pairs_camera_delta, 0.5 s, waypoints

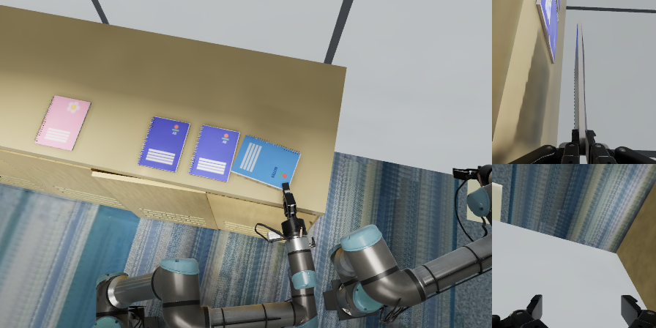R 783 21 1430, -7 -14 99, -99 9 -6, 88. L 131 77 1332, -16 -93 34, -1 -34 -94, 10. Camera 1753, 0 -35 -94

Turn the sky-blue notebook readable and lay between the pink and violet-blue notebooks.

R: position x=+0 y=+0 z=-1 rotation rx=+0.2 ry=+0.2 rz=-0.3 grip=+1 | L: position x=-3 y=+68 z=-10 rotation rx=-0.1 ry=-3.8 rz=-9.8 grip=-10
